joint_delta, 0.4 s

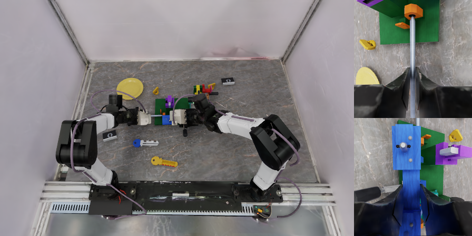R joints 39 100 54 4 -21 -55, 325 5 75, 31 72 -62, 88 3 48, 29. L joints -2 94 42 -4 42 85, 354 204 41, 38 -69 -62, -86 -3 -50, 9. Camera -160 0 962, 48 4 -88, 2 -100 -3

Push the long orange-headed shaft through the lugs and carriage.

R500500500500500500471 L482500497518487477491
